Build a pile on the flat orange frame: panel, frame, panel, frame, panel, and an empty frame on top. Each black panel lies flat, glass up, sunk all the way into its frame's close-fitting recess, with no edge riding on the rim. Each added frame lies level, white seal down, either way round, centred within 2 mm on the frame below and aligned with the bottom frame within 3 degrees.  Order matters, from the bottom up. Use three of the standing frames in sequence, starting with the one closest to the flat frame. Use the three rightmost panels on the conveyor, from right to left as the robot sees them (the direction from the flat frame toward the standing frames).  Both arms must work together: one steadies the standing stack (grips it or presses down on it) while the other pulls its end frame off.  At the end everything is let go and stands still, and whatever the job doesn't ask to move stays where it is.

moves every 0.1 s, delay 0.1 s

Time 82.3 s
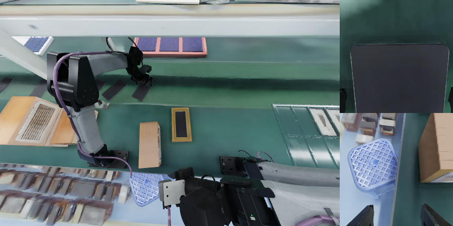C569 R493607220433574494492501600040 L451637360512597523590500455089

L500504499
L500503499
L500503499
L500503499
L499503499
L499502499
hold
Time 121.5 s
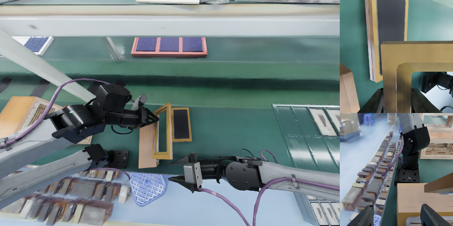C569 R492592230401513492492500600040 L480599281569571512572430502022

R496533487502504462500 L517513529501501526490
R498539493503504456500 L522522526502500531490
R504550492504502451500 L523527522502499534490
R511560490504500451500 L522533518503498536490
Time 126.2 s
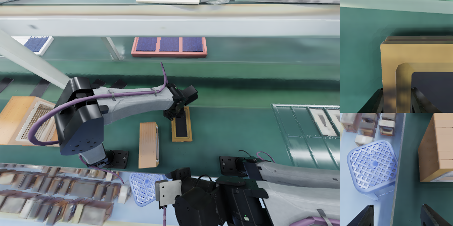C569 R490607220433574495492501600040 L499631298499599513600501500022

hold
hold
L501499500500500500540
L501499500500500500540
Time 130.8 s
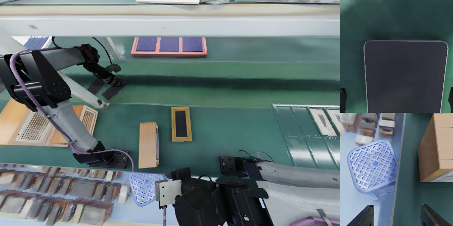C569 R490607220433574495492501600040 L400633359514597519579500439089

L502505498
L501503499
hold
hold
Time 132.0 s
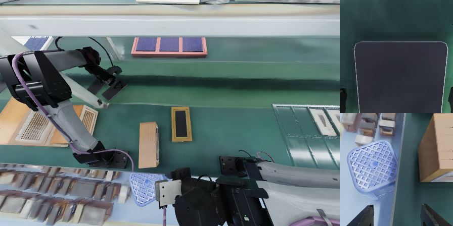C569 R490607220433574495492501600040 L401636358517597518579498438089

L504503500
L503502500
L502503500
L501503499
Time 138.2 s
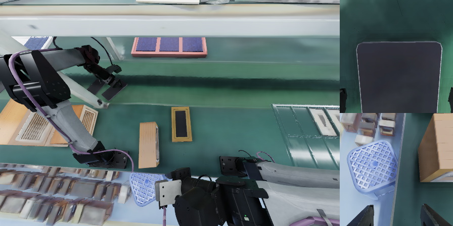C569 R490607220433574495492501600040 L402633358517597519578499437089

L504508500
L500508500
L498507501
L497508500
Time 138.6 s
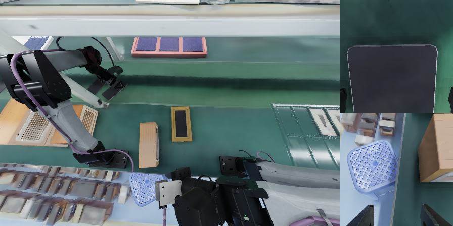C569 R490607220433574495492501600040 L403635358517597519577499436089

L497509499
L497510498
L498510497
L499510497
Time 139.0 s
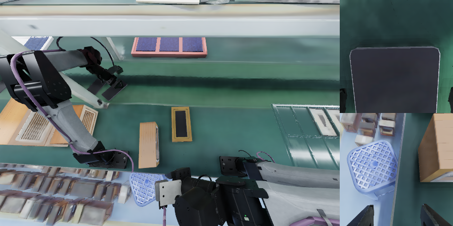C569 R490607220433574495492501600040 L403635359517597520577500436089

L499511497
L499511498
L498512498
L499513498
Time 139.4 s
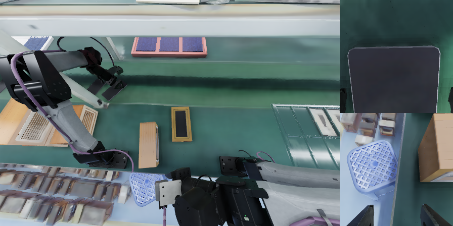C569 R490607220433574495492501600040 L403635358517597520577500436089

L499513497
L499513497
L499513496
L499513496
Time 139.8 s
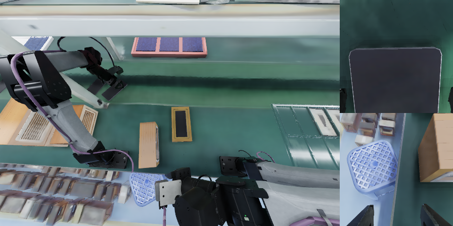C569 R490607220433574495492501600040 L403636359516597520577500436089

L499513496
L499511497
L499508498
L499505498
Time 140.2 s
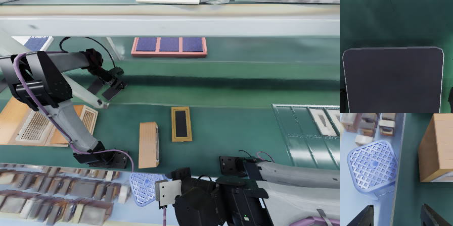C569 R490607220433574495492501600040 L403638358517597519577499436089

L499505498
L499505498
L499505498
L499505498
L499502498
L499500498
L499498498
L499494499
L499489500
L499485500
L499482500
L499479500
L500481502
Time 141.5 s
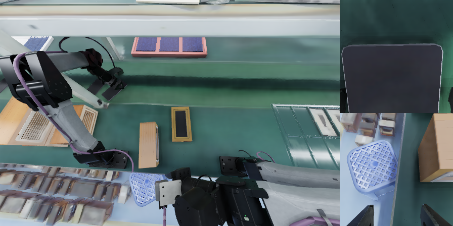C569 R490607220433574495492501600040 L403637357517597518578498437089

L500483504
L500484505503501501500
L500485506503501501500
L500485506503501501500
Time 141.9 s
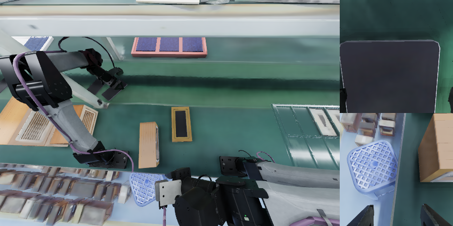C569 R490607220433574495492501600040 L403637357517597516578497437089

L500485506503501501500
L500485506503501501500
L500485506503501501500
L500486506503501501500
L500488504
L501490502
L501491501
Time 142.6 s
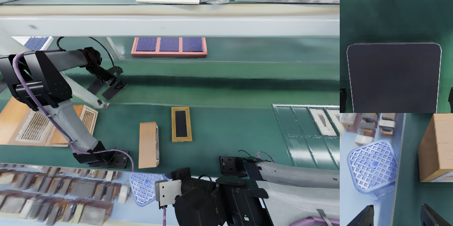C569 R490607220433574495492501600040 L402636358517597517578498437089

L500491502
L500491502
L500492503
L500495502
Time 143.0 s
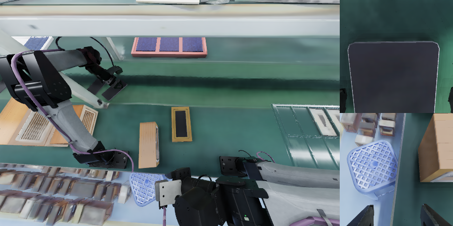C569 R490607220433574495492501600040 L402634358516597518578498437089

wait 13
L499503501
L498504501
L498507502
L498509502
L499511502
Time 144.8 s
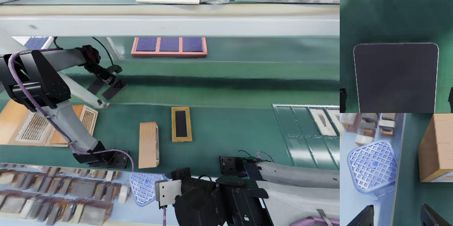C569 R490607220433574495492501600040 L402633358516597519577499437089

L499513501
L499514500
L500515498
L500516497
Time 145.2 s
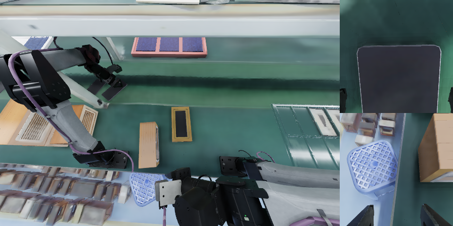C569 R490607220433574495492501600040 L402633359516597520577501437089

L500516496497500499500
L500517495497500499500
L500518495496500499500
L500519494496499499500
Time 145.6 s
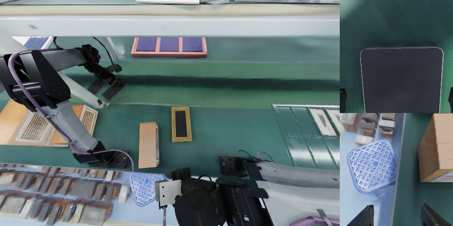C569 R490607220433574495492501600040 L402633360516596522577502436089

L501520494496499499500
L501521494496499499500
L501523493495499498500
L501523492495500498500
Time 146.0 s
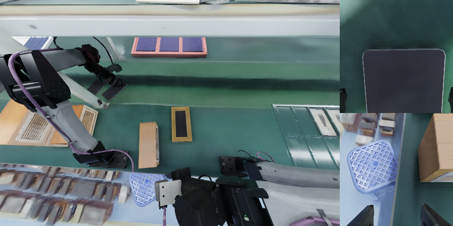C569 R490607220433574495492501600040 L402633360516596523577502436089

L501524492495500498500
L501522492495499498500
L501521492495499498500
L501521491495499498500
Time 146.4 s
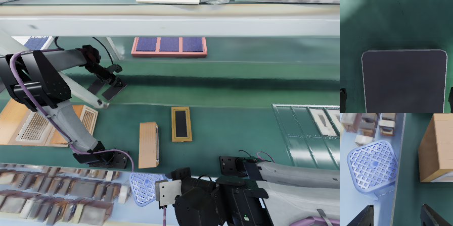C569 R490607220433574495492501600040 L402634361516596522577502436089

L501520491495499498500
L501518492495499498500
L500510495
L501503498
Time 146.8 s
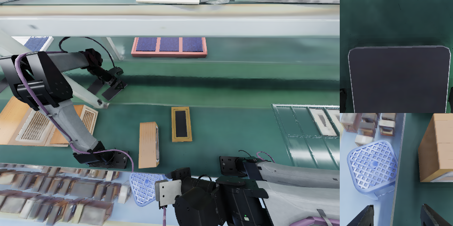C569 R490607220433574495492501600040 L402638359517597519577499437089

L500503499
L500503499
L500503500
L500503500
L500503500
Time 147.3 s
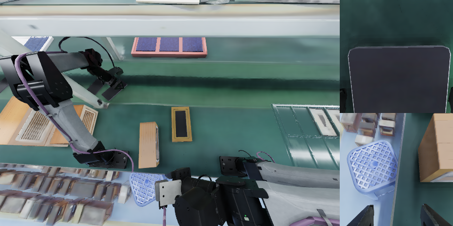C569 R490607220433574495492501600040 L402638359517597519577499437089

L500503500
L500501500
L500499500
L500495500
L500493500
L500488500
L500483500
L500480500
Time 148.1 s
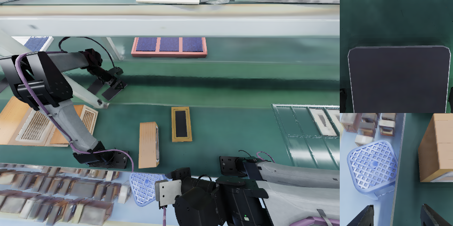C569 R490607220433574495492501600040 L402638359518597518577498437089

L500477501
L500480503
L500483503
L499484504503500502500
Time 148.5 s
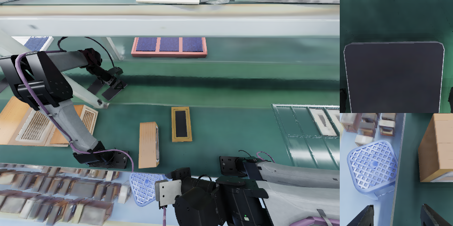C569 R490607220433574495492501600040 L402637358518597516577496437089

L499485505503500502500
L499485505503500502500
L499485505503500502500
L499485505503500501500
L499485505503500501500
L499485505503500501500
L499486505503500501500
L499487504503500501500
L500488502
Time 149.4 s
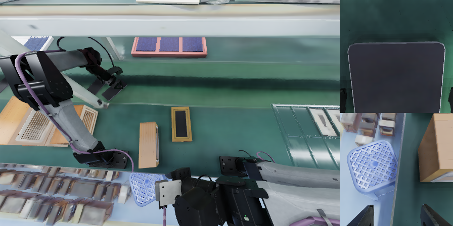C569 R490607220433574495492501600040 L402636358517597517578497437089

L500490502
L500493501
L500498500
hold
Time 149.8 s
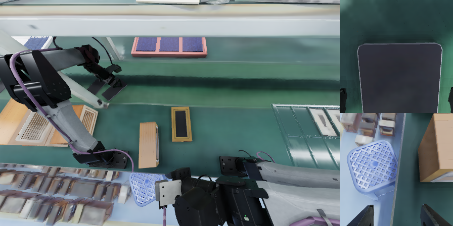C569 R490607220433574495492501600040 L401633359517597519578499437089

L500503499
L500503499
L500502499
L500502499
L500502499
L501502499
L501502499
L500502499
L500502499
L500502499
L501502499
L500502499
L500502499
L500504499
L501505499
L501508499
L500511499
L500512500
L500512501
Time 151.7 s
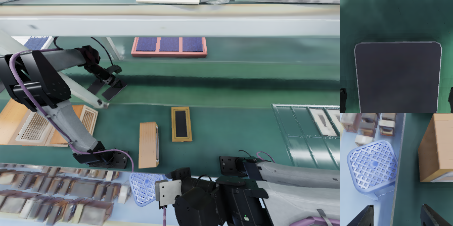C569 R490607220433574495492501600040 L402634358517597519578499437089

L500511501
L500510501
L500511501
L500511500
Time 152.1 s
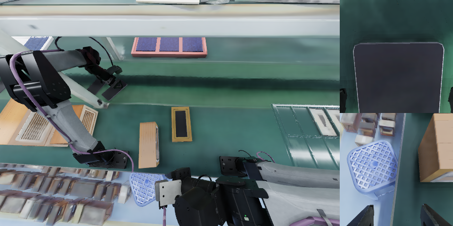C569 R490607220433574495492501600040 L402635358517597519578499437089

L500511500
L500512499
L500512500
L500514499
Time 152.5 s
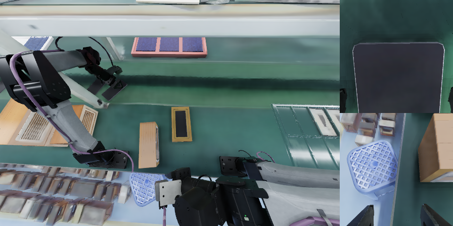C569 R490607220433574495492501600040 L402635358517597520578499437089

L500514499
L500514499
L500514499
L500513498
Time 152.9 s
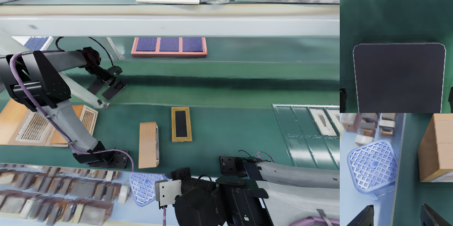C569 R490607220433574495492501600040 L402635359516597520578500437089

L500513498
L501514498
L501512498
L501508498
L500503500
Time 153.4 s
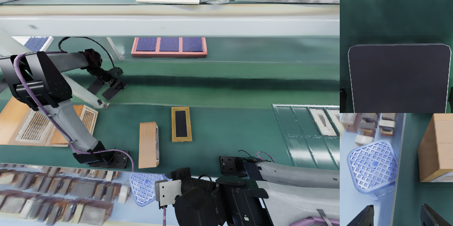C569 R490607220433574495492501600040 L402638358517597519578499437089

L500503499
L500503499
L500503499
L500503499
L500503499
L500503499
L500503499
L500503499
L500501499
L500499499
L500496499
L500493500
L500488500
L500483500
L500480500
L500477502
L499479504
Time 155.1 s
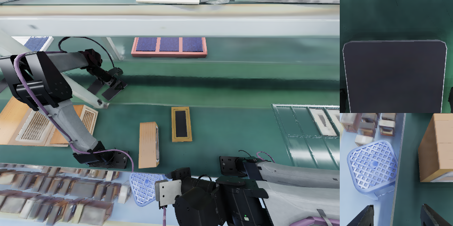C569 R490607220433574495492501600040 L402638357517597517578497437089

L499481505
L499484505
L499485505503500501500
L499485505503500501500
L499485506503500501500
L499485506503500501500
L499485505503500501500
L499485505503500501500
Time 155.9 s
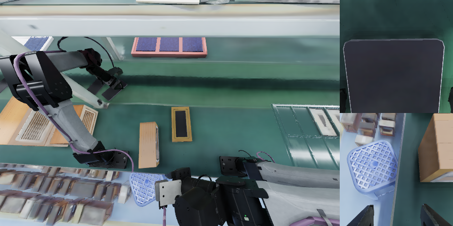C569 R490607220433574495492501600040 L402637357517597516578497437089

L499486505503500500500
L499487504
L500489503
L500491502
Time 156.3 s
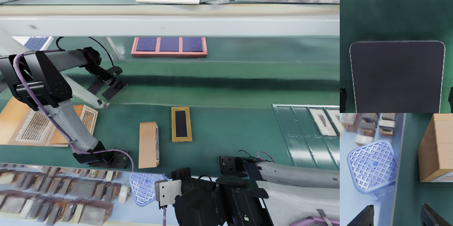C569 R490607220433574495492501600040 L401636358517597517578498437089

L500492502
L500494502
L500497501
hold
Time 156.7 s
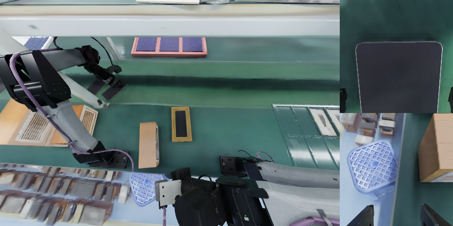C569 R490607220433574495492501600040 L401633358516597519578499437089

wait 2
L501502500
L501505500
L501507500
L501510500
L501512500
L501513499
L502514497
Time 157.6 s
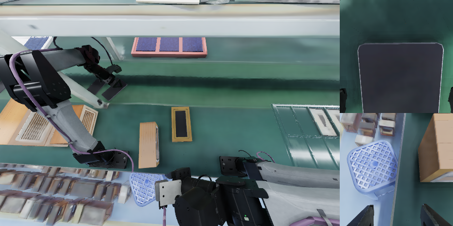C569 R490607220433574495492501600040 L401633359516597520578500437089

L502515496
L502516496
L501515496
L502516495
